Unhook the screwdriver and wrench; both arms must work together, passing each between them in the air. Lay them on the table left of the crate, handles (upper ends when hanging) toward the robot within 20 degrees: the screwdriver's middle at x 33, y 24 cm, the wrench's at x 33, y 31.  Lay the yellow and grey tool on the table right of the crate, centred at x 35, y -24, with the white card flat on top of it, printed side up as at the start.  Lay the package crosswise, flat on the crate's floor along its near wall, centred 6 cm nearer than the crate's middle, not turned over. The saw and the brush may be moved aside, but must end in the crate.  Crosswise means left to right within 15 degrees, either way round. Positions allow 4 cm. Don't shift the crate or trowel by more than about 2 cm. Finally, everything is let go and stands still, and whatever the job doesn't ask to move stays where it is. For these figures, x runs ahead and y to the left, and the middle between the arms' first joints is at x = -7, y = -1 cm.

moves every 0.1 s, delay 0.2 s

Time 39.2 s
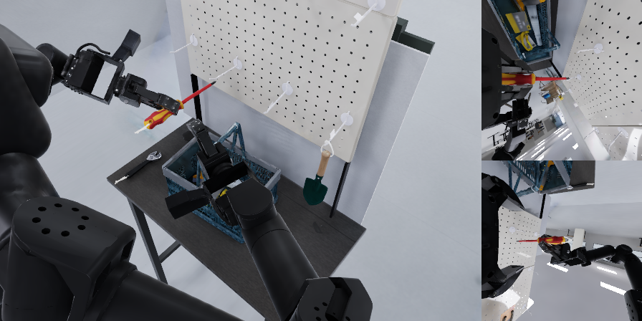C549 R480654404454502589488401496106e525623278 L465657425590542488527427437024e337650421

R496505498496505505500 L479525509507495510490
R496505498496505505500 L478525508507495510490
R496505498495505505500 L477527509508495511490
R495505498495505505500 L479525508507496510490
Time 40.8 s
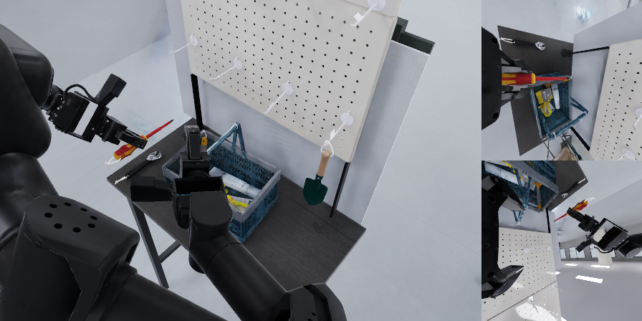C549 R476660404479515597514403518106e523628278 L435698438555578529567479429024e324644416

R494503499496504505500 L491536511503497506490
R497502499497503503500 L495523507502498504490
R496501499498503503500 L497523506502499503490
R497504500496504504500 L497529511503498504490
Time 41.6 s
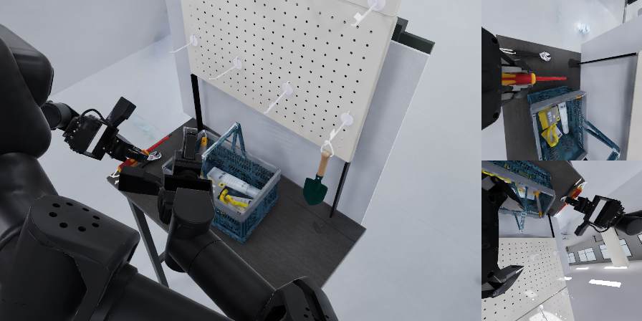C549 R474662404490523597526407525106e521633281 L431722446544581539573493432024e329653412

R495503500496504505500e495513504 L496536510502498504490
R496502500498503504500e495510502 L499523507
R496502499498503504500 L499524505501499501490
R497503499497504504500 L500529505501499501490
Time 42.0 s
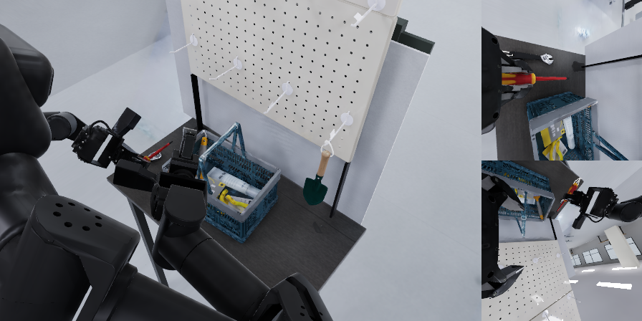C549 R473664404494527596533409527106e520636283 L430733450540582542574498432024e333657410

R496502500497504504500 L499532502
R496502500497503503500 L500523502500499501490
R496501499497502503500 L500518502
R497501499498502503500 L501516501
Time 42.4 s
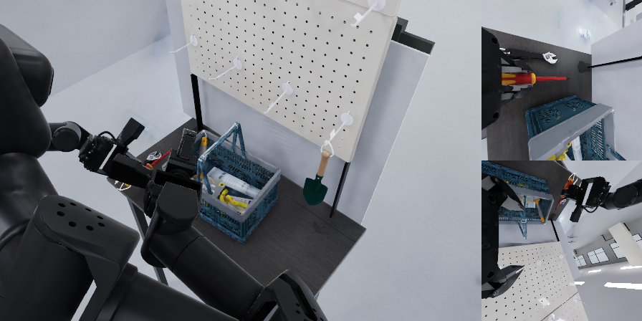C549 R473664404498530595537412529106e519639285 L429743450539582542574499433024e335660408

R498501500498502502500 L500514500
R497502500498502502500 L500511500
R497501500 L500509501
R498501499499501502500 L501506501
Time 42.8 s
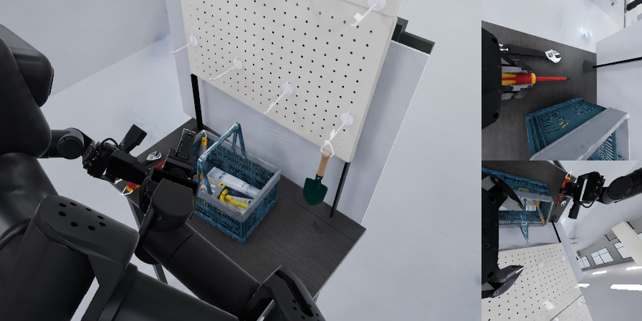C549 R472665404500533594541414530106e518641287 L429748450538582542574499433024e338662407

L501505500
R498500500499501502500 L501506501
R498501500 L500508501
R497501500499501501500 L500507501
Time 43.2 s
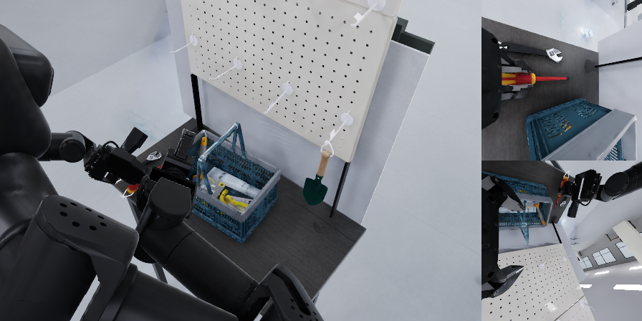C549 R472665404501534594543415530106e518642288 L430751451538582542574499433024e339663406

R499501499 L500504500
R498500499
hold
hold
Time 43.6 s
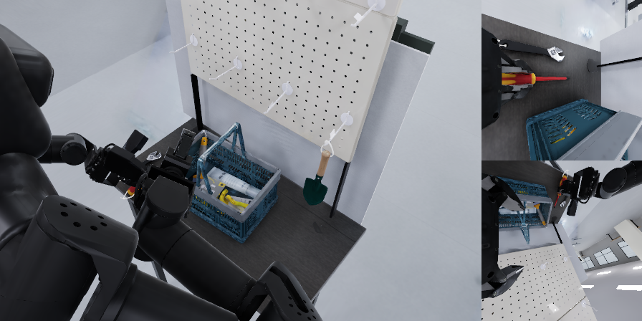C549 R471665404502535594544416530106e517643289 L429753450538582542574499433024e340663406

L500499500501499500540
L500499500501500500540
L498487497500500500540
L496475496500500500539
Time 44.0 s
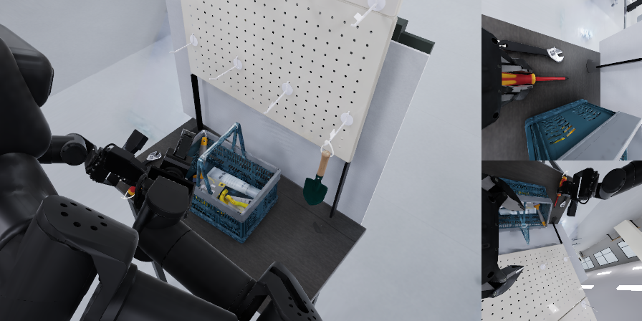C549 R471666404502535594544416531106e517643289 L430752451538582543575500433048e339663406

L496458499498500501525
L497448499496499502514
L505441505493498503500
L510443505488497504500
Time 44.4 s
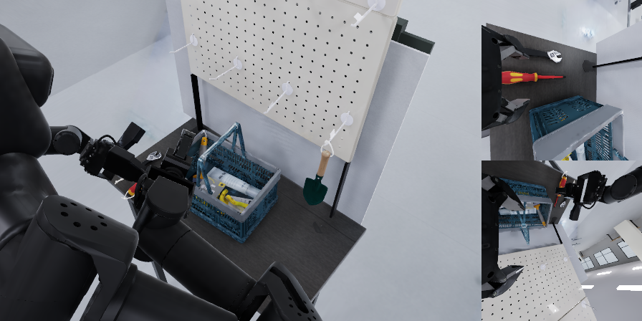C549 R471666404502535594544416531106e517643289 L429738448537584539575498434086e336659410

L516440510487497503500
L518440511486497504500
L528449505485496504500
L539457500485496504500
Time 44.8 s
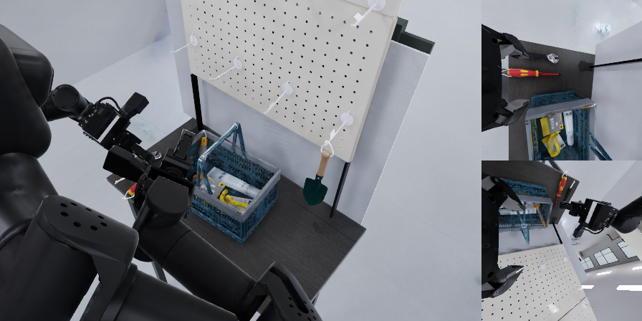C549 R471666404502535594544416531106e517643289 L432716447528594520579490439086e343656418

L542477492488498503500
L540492490492499502500
L536500486492499502500e533492513
L524499491495499501500e518487515
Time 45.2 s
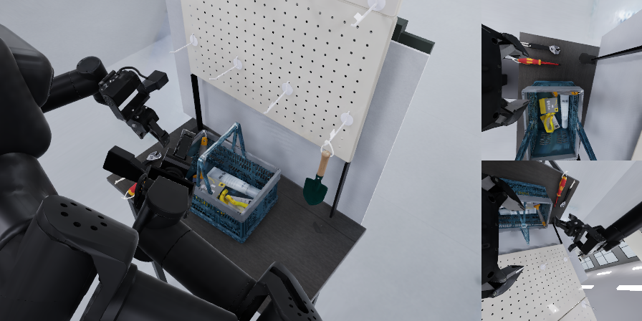C549 R471666404502535594544416531106e517643289 L449706444523597502582482446086e360655426

L521500495497499502500
L526504492495499503500
L535505485493499502500
L523502490495499501500e521489509
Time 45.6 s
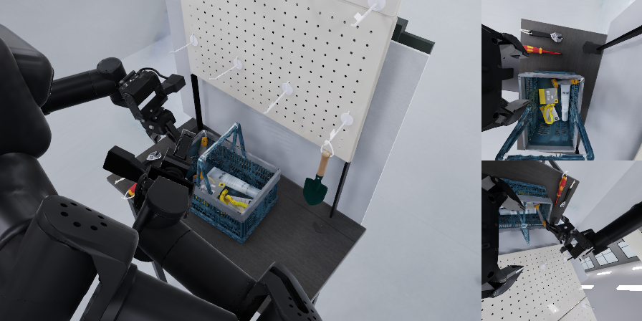C549 R471666404502535594544416531106e517643289 L458707441520598496583481448086e368653429

L518511492e515488509
L516521496500500502500
L521526489498500502500
L515515491
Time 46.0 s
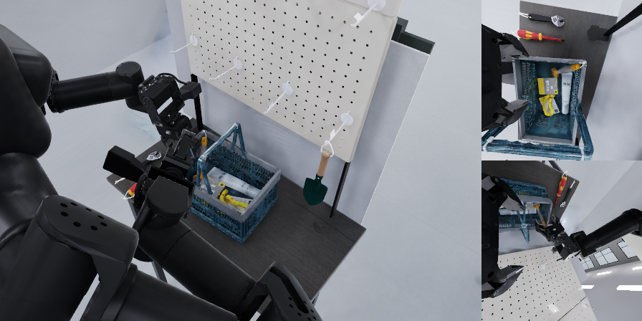C549 R471666404502535594544416531106e517643289 L467712437519598491584479451086e378652430

L510518493
L509528495e514500496
L508531492e515501495
L507527495
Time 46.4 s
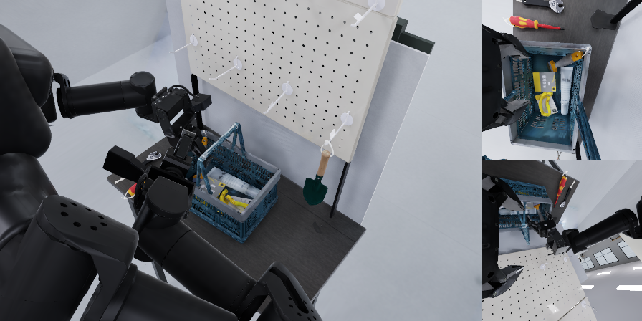C549 R471666404502535594544416531106e517643289 L473723433519598489584478451086e386653427

L507524495
L505522495
L504518496
L502511498
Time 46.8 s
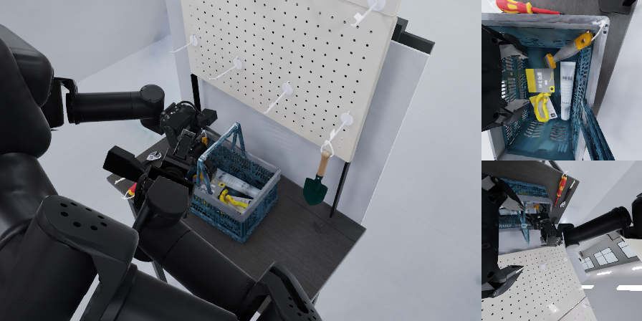C549 R471666404502535594544416531106e517643289 L476731432519598490584478451086e390653425

L502509498
L502509499
L502508498
L502507499
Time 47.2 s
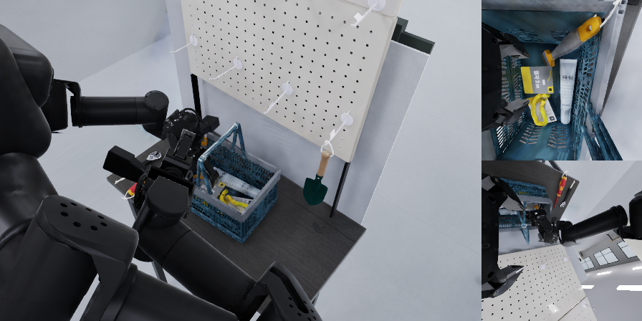C549 R471666404502535594544416531106e517643289 L477736431519598490584478451086e393654423

L502507499
L502507499
L502507499
L501504500
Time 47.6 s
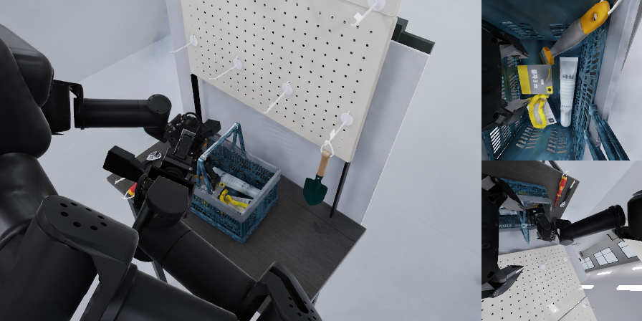C549 R471666404502535594544416531106e517643289 L478739430519598489584478451086e395654423

hold
hold
hold
hold
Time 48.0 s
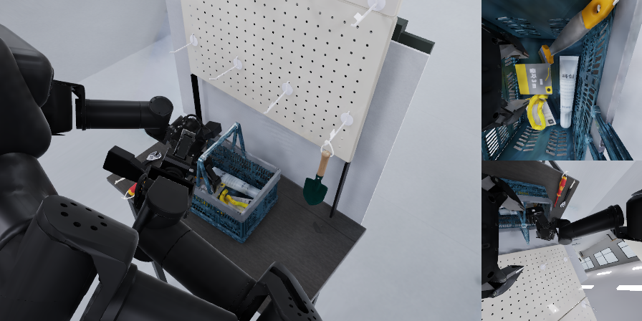C549 R471666404502535594544416531106e517643289 L478740430519598490584478451086e396654422

L501507499
L503512497500499501500
L502510496
L503508497
L502508500
L501508499
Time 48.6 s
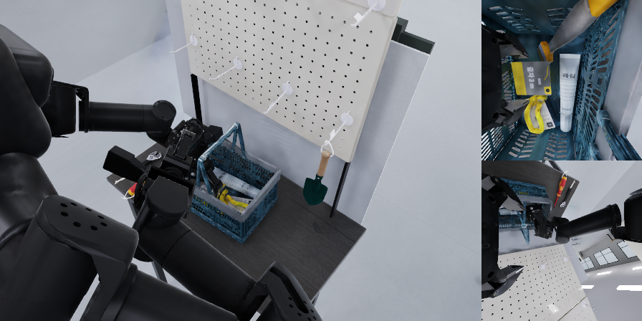C549 R471666404502535594544416531106e517643289 L479744429518598490585479451086e399654420

L501504499
L501504499
L502505499
L501507499
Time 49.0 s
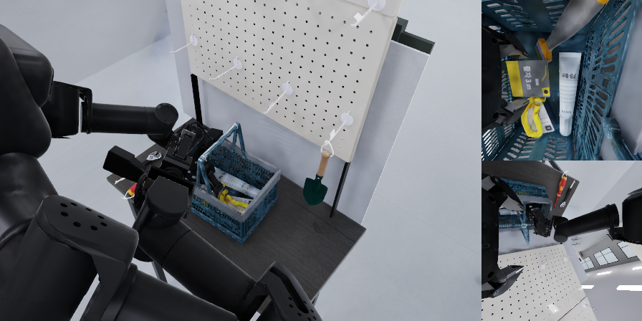C549 R471666404502535594544416531106e517643289 L479746429518598490585479451086e401653419

L501505499
L500502500
hold
hold
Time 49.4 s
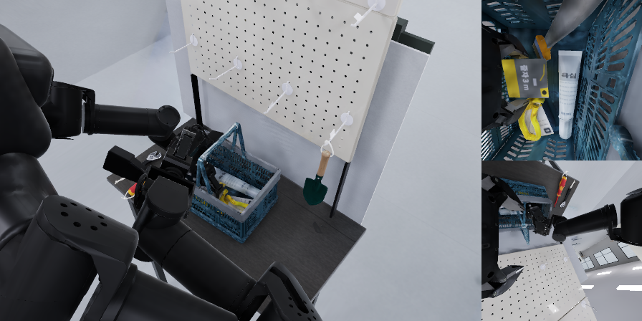C549 R471666404502535594544416531106e517643289 L480748429518598490585479451086e402653418

hold
L500500500500499500460
L500500500500499500460
L499501500500500500460
L498502500500500500460
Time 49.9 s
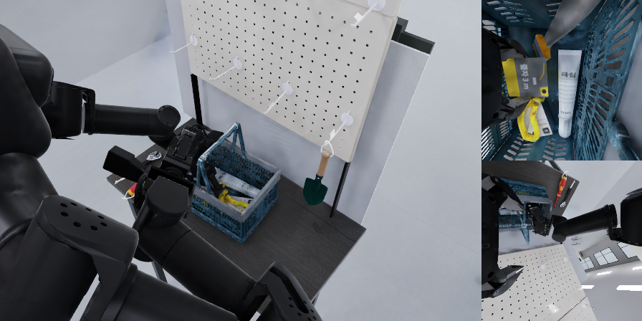C549 R471666404502535594544416531106e517643289 L480748429519598490585479452074e403653418

L498502500500500500460
L498502500500500501460
L498491500
L497480500
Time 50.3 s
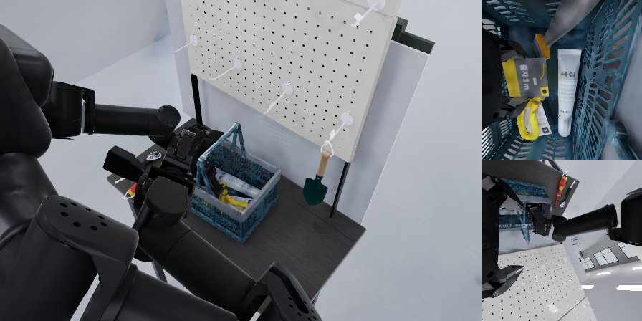C549 R471666404502535594544416531106e517643289 L480748429519598490585478452074e401653419

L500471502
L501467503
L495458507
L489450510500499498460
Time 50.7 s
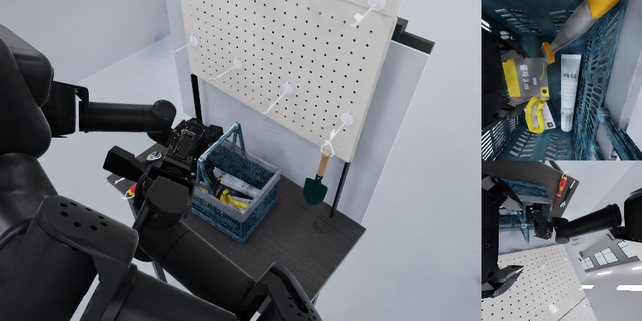C549 R471666404502535594544416531106e517643289 L478736429516598490585481451050e394654423

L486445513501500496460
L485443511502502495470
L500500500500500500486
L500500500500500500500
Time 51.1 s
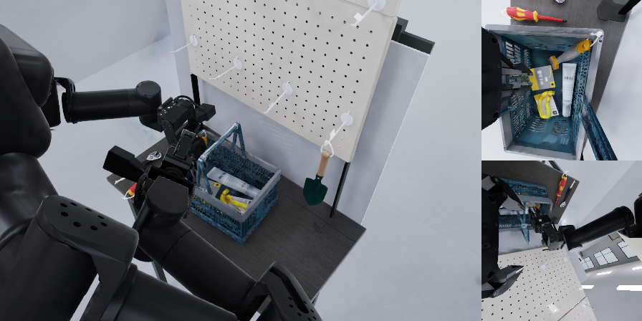C549 R471666404502535594544416531106e517643289 L473719433519598491584479451000e385653426

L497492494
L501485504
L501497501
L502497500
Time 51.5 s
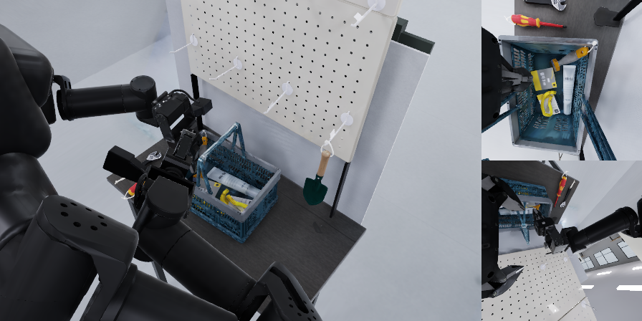C549 R471666404502535594544416531106e517643289 L472718432518598491584480450000e383653427

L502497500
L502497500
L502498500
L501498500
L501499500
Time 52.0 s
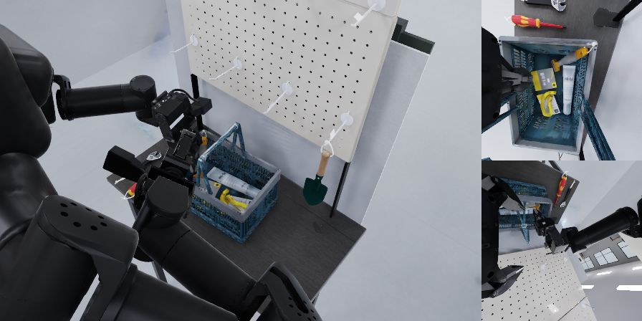C549 R471666404502535594544416531106e517643289 L472718432519598491584479450000e383653427

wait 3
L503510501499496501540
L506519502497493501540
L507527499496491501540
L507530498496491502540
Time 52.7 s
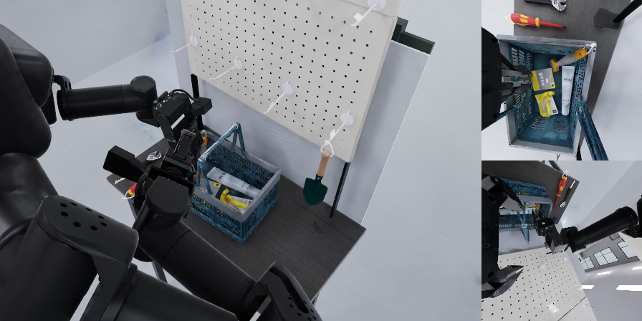C549 R471666404502535594544416531106e517643289 L473721433519598490587478455028e385654426

L503520496497495502540
L503516496499498501532
L505517497499498500516
L504519495499498501506
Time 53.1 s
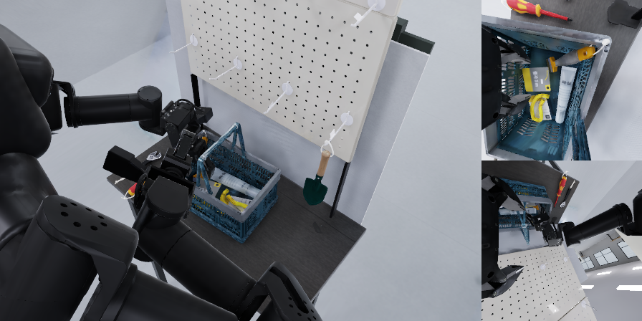C549 R471666404502535594544416531106e517643289 L475730433519598489590478463078e389655424

L503513496
L503510496
L502509497
L502509497
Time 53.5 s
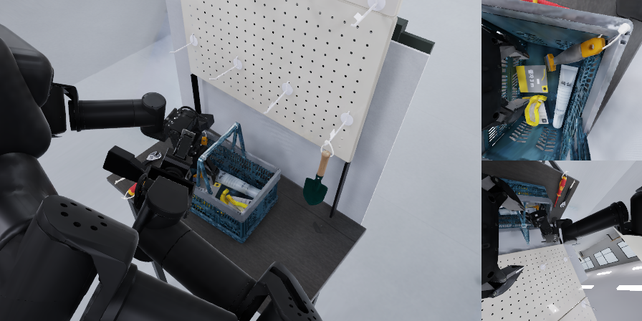C549 R471666404502535594544416531106e517643289 L476735433519598488591478466084e391656422

L502508497
L502508496
L502508496
L501506496
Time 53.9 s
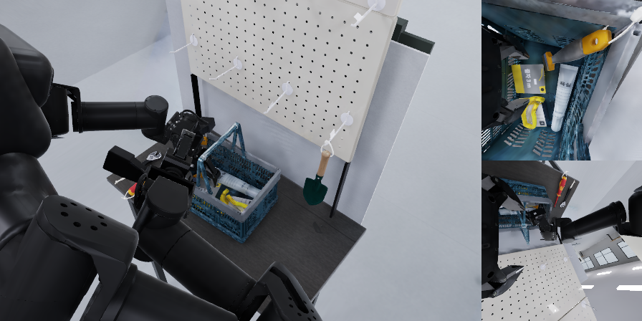C549 R471666404502535594544416531106e517643289 L477739432519598488591478466084e393655421

L501503497
L500501498
L500501498
L500501498
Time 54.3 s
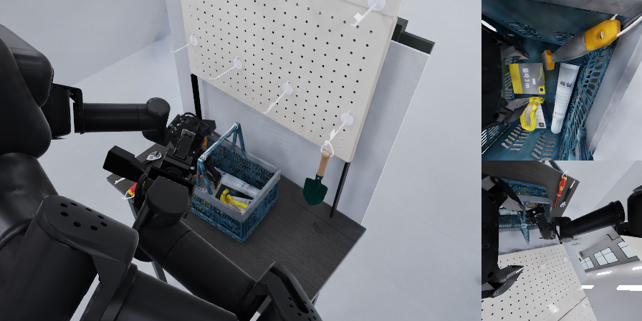C549 R471666404502535594544416531106e517643289 L477740432519598488591479466084e394656421

L500501498
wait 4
L500506497
L501512495
L500511494
L500509496
L501509498
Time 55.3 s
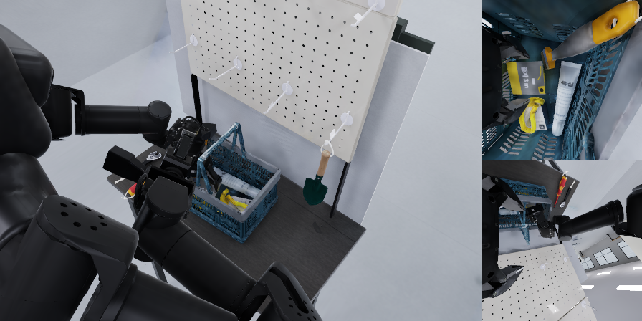C549 R471666404502535594544416531106e517643289 L478744430518598488591478465084e396656420

L501509499
L501504500
L501504500
L501506500
